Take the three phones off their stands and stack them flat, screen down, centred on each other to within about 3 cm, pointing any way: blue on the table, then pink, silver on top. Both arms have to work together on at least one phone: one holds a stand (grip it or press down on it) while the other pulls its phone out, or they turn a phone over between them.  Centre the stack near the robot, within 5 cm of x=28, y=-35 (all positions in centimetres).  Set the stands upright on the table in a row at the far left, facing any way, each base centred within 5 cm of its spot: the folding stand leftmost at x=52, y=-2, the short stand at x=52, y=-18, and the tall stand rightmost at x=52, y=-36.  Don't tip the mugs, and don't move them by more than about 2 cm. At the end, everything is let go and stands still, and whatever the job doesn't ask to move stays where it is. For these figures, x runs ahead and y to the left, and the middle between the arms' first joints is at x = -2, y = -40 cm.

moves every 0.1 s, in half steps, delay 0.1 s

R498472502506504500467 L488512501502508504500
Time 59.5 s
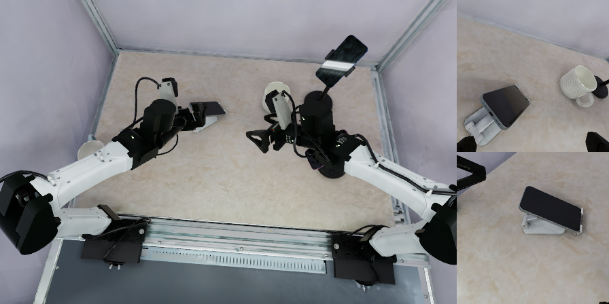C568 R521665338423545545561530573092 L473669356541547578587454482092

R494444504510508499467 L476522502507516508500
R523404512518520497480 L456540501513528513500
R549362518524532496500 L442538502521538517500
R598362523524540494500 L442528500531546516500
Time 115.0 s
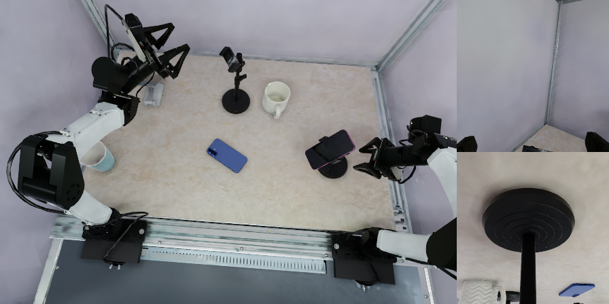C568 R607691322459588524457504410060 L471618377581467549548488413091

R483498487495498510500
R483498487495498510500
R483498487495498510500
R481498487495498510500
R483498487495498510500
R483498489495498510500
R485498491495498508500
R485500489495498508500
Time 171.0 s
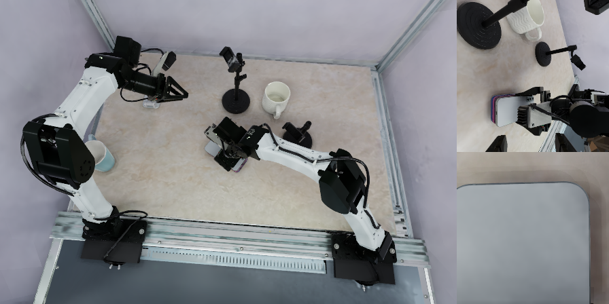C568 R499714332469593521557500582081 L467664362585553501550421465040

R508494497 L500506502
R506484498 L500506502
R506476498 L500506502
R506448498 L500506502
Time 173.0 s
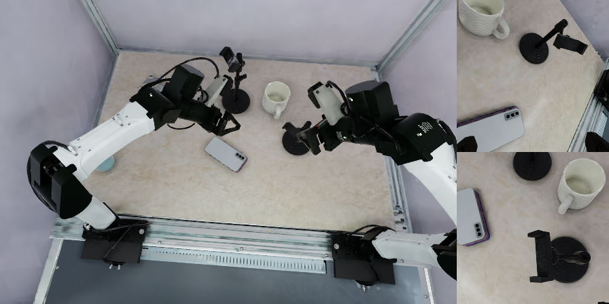C568 R559646327459577550579503561091 L504663339574566512554452431091

R623442399519512511500 L610480444564494501500
R597460399521508509500 L613488460570490501500
R573470406519506507500 L617504478572488501500
R536492439510498503500 L603532515560484504500
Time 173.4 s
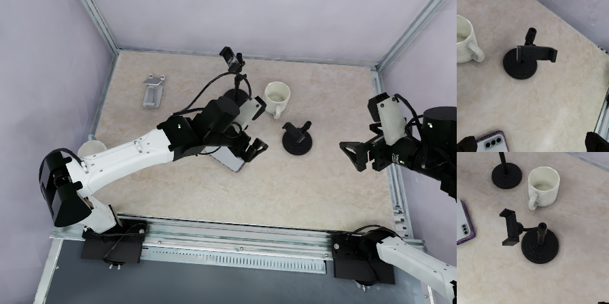C568 R579634314460565565586500552091 L523661326574562528552475418091

R510510471 L585544544548482505500
R495520490494492496500 L562522558534484500500
R490522497492492497500 L550490557527488492500
R492518497492492497500 L539468539521494488500
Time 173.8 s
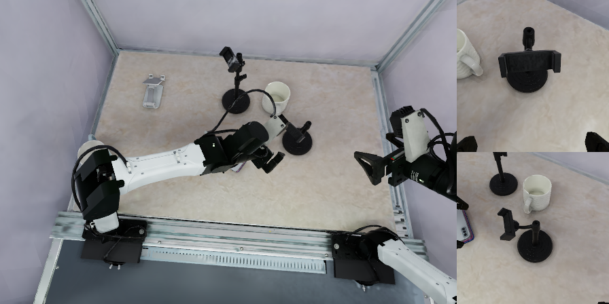C568 R583632309461560569587499550091 L536674328568561541556493417091

R494514494494494498500 L530468530517496489500
R496514494496494498500 L520476521513496491500
R494510494496492498500 L513482517510496493500
R494512494496492498500 L507482514510496495500
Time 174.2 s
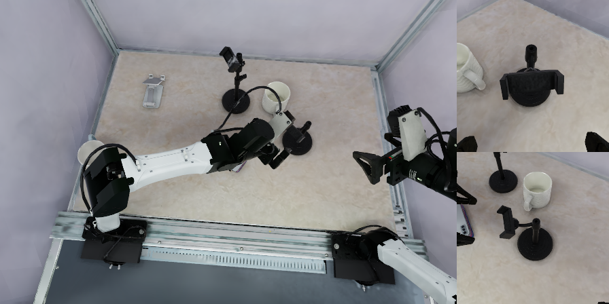C568 R583632309461561569587499550091 L540672331569557544557495418091

R492512497496492498500 L507480512510498495500
R494510494496492498500 L507478512510498495500
R494512494496492498500 L507478512508498495500
R492512495496492498500 L507478512508498493500
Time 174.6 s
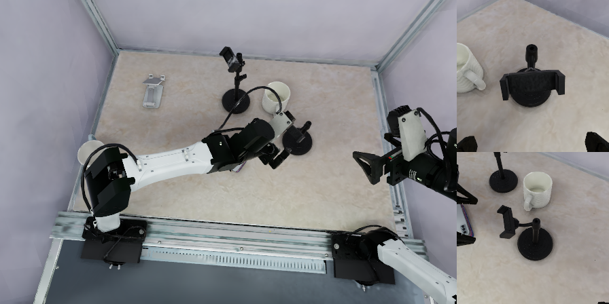C568 R583632309461561568586499550091 L540672331569557544557496418091

R494510494496494500500 L505482512508498495500
R494510494496494498500 L505486510508498495500
R494512494496494498500 L505486510508498495500
R494512494496494498500 L505484510508498495500
R494512494496494498500 L505486510508498495500
R496512496496494498500 L503486508508498495500
R496512496496494498500 L503486508508498495500
R496512496496494498500 L503488508508498497500
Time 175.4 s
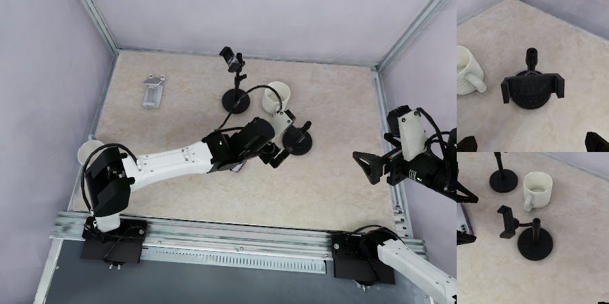C568 R583632309461562568586499551091 L540671331570556545557495418091

R494512494496494498500 L503488508506498498500
R492512495496494498500 L503488508506498498500
R494512494496494498500 L503488508506498498500
R496512496496494498500 L503488508506498498500
R496510496496496498500 L503488508506498498500
R494510496496494500500 L503488508506498498500
R494510494496494500500 L503488508506498498500
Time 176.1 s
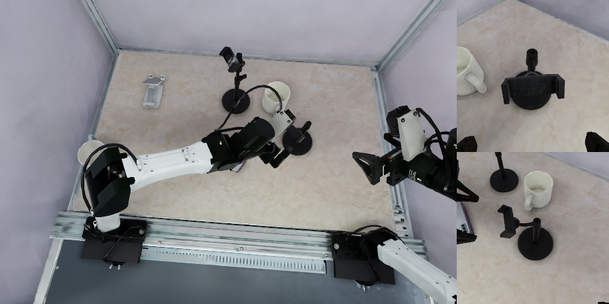C568 R583633309461562568586499551091 L540671332569556545557496418091

R496510496 L502490506506498498500
R496510496496496498500 L502492504
R496510496496496498500 L502496502
R496508496
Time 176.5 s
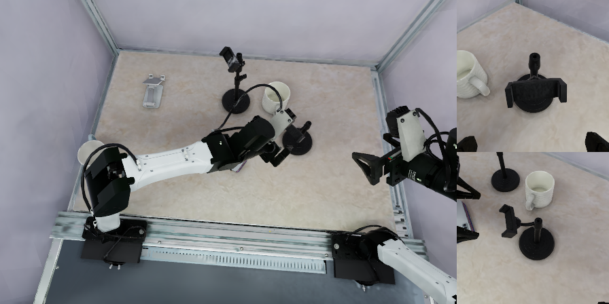C568 R583633309460562568586499551091 L540670332569555547557497418091

R498508496
R498508496
R498508496
R496508496 L510504501500498498500
R498508496 L518510505500496498500
R498508496 L531516510498492500500
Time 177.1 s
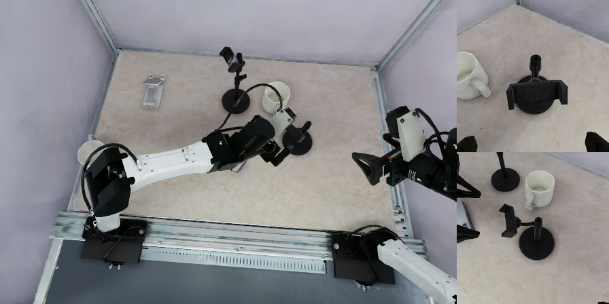C568 R583633309460562568586499551091 L541670333569554548558498418091

R498508496 L539522511498490500500
R496508496 L541522511498490498500
R496508496 L535528512496492500500
R498508498 L531528508496494500500
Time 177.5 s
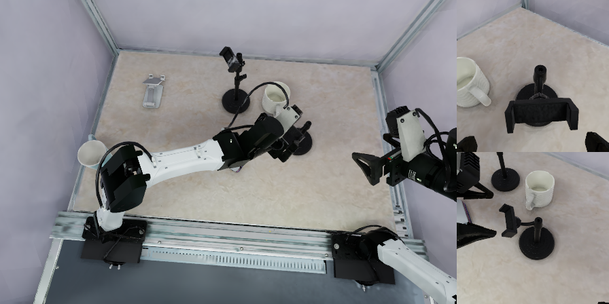C568 R583633309460562568586499552091 L546673338568553552561499421091

R498508498 L529524506
R498508498 L520518501
R496508496 L516516501
R498506496 L514512501
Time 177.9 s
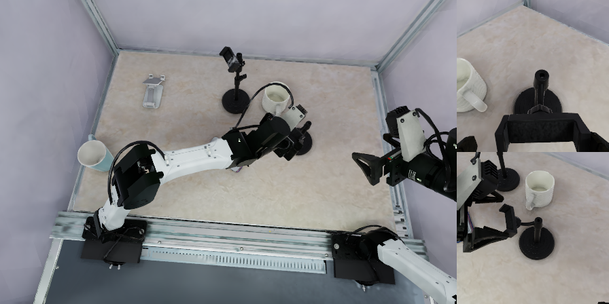C568 R583633309460562568586499551091 L550676340567553553563499422091

R498508496 L514512501
R498508496 L512512497
R496508496 L512514497
R496508496 L512514497
